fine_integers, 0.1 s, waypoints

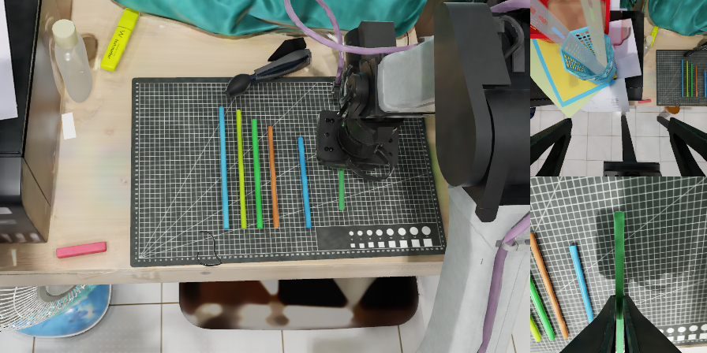R 373 -215 55, 15 -1 -99, -10 -100 0, 6. L 272 268 452, 47 2 -88, 3 -100 -1, 90. Camera -2 -1 845, 40 -12 -91, -5 -99 11
37315,-21477,5469,31252,-1522,2381,612,27185,26768,45230,-30374,-363,-7546,8960

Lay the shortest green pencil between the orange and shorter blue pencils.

36641,-17653,5876,31281,-896,2518,0,27197,26771,45251,-30369,-364,-7560,8960
